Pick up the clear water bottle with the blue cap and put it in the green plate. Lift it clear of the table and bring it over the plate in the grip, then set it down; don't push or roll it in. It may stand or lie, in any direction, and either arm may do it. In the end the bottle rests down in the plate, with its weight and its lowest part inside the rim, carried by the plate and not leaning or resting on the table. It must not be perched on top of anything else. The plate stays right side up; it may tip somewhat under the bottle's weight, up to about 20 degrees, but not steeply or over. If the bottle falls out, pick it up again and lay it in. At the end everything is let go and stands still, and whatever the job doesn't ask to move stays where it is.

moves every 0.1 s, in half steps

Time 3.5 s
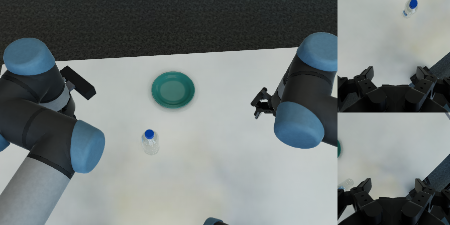C562 R560679334501600498575498434085 L434682332499600494575497434085

L509508508
L535530533
L572562561503500499500
L608596580
L630622578504500501500
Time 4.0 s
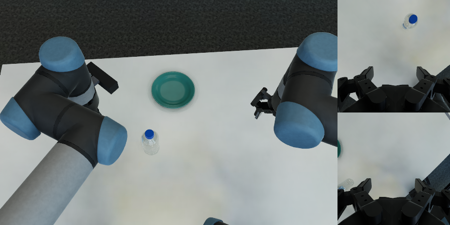C562 R560679334501600498575498434085 L448693344500600497575498434085

L642638569
L641640549504500501500
L627630530
L600606512503500499500
L564572502
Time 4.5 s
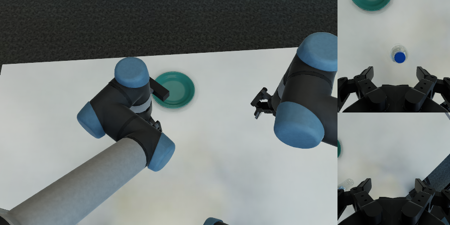C562 R560679334501600498575498434085 L476720353500600500575500434085

L526536498
L505514496
L496506495
L496506495
L496506495
L498504496
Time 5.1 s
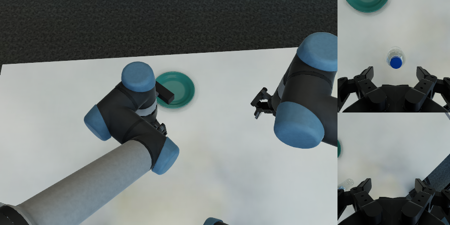C562 R560679334501600498575498434085 L478723353500600500575500434085

L498504496
L498502499
hold
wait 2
L502512501
L503524499
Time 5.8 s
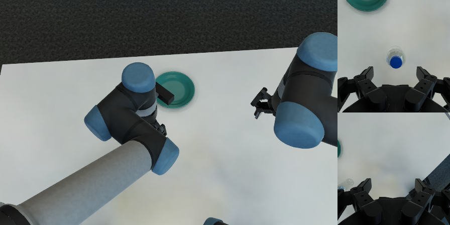C562 R560679334501600498575498434085 L478724353500600500575500434085

L504534501
L504534501
L504534501
L503532499
L503534499
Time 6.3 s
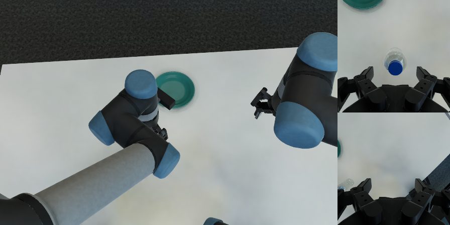C562 R560679334501600498575498434085 L479731353500600500575500434085

L503522499
L501524498
L500524500
L500534500
L500534500
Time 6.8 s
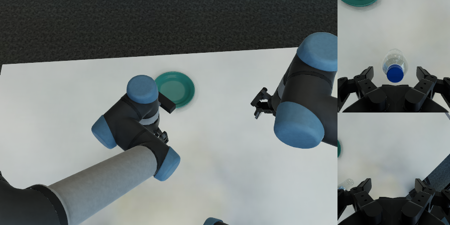C562 R560679334501600498575498434085 L479737353500600500575500434085

L498534499
L500534500
L500530500
L500530500
L498516499502500501477
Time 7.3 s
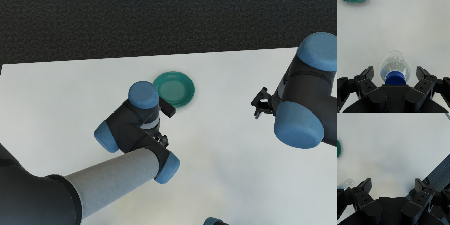C562 R560679334501600498575498434085 L479744353500600500575500434085

L498506499502500501477
L498496499500500500460
L500496500500500500475
L500492500500500500463
L502490501501500498468
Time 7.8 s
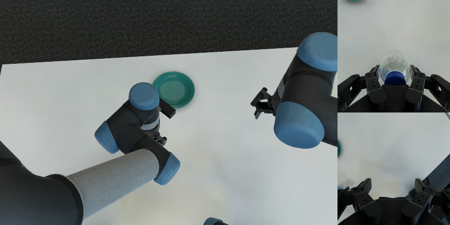C562 R560679334501600498575498434085 L479744353499600500575501434058

L502486501501500498460
L502486501501500498460
L502464501500500500460
L502442501
L503410502
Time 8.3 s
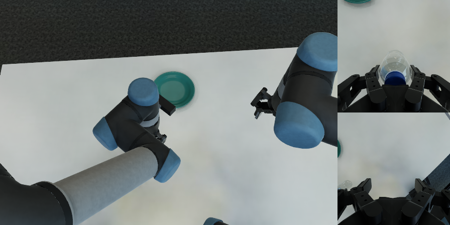C562 R560679334501600498575498434085 L479738353499600499575500434058

L503398502
L504426505
L502464504
L502494501
L502494501
L502496501
L502496501
L502496501
hold
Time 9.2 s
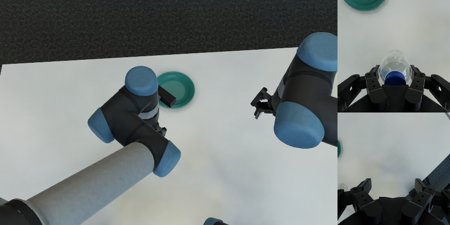C562 R560679334501600498575498434085 L479727353499600500575500434058

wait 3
L505498511
L519494537
L536494572
L551496607
L559502634
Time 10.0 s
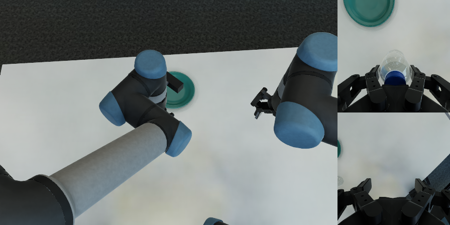C562 R560679334501600498575498434085 L486725367500600501575500434058

L560512654
L554524662
L547536659
L537544648
L528546627
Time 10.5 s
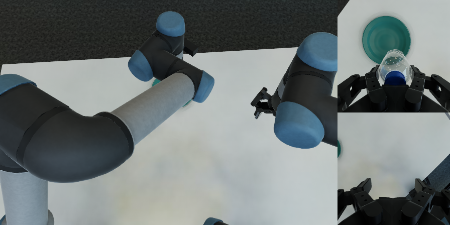C562 R560679334501600498575498434085 L498730402500600501575500434058

L516544598
L507532561
L499520526
L497510505
L497508498
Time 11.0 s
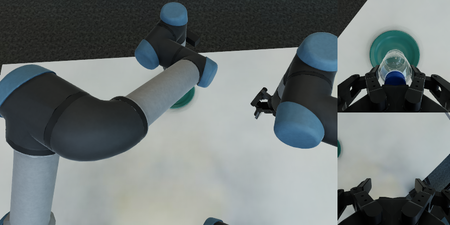C562 R560679334501600498575498434085 L500734413500600500575500434058

L498508499
L498508499
L498506499
L498504499
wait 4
L499514502
L501524503
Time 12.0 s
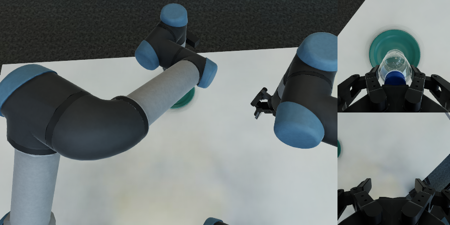C562 R560679334501600498575498434085 L499735413500600500575500434058

L501534503
L502532501
L500526500
L500520500
L500512500
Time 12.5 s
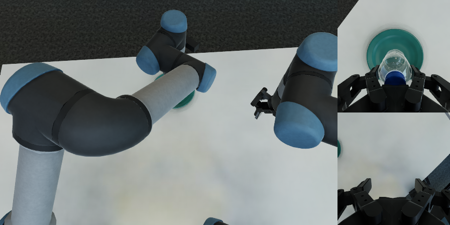C562 R560679334501600498575498434085 L499741413500600500575500434058

L502510501
L502502501500500500519
L500500500500500500519
L500492500501500498528
L502488501501500498522
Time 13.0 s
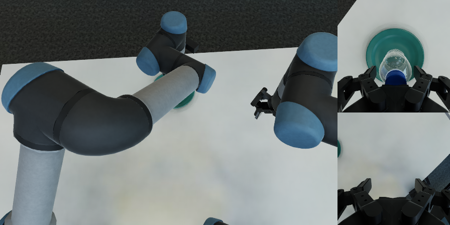C562 R560679334501600498575498434085 L499743413500600500575500434080

L502454501501500498511
L502424501
L502388501
L503376502
L503410502
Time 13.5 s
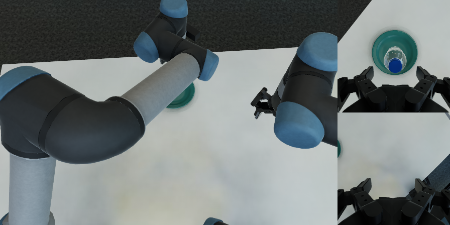C562 R560679334501600498575498434085 L499725413500600499575500434085

L503454502
L502490501
L502490501
L502492501
L502496501
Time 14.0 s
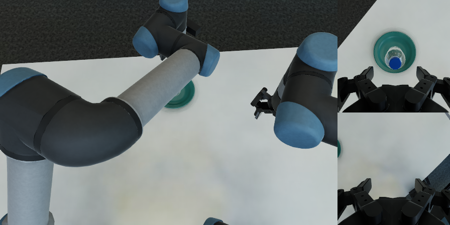C562 R560679334501600498575498434085 L499722413500600500575500434085

hold
hold
hold
hold
hold
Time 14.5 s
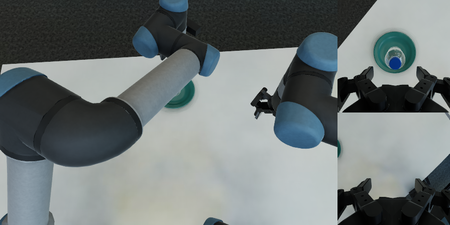C562 R560679334501600498575498434085 L499722413500600500575500434085

hold
hold
hold
hold
hold
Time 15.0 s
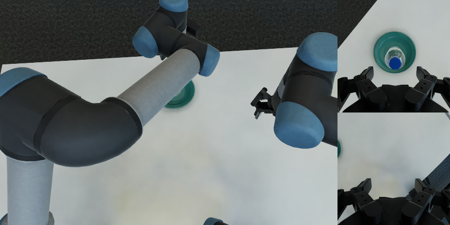C562 R560679334501600498575498434085 L499722413500600500575500434085

hold
hold
hold
hold
hold
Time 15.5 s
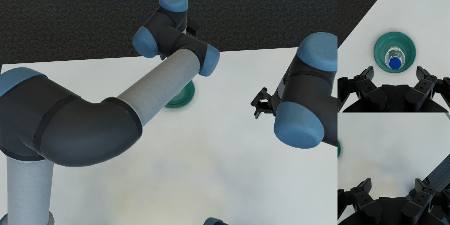C562 R560679334501600498575498434085 L499722413500600500575500434085

done
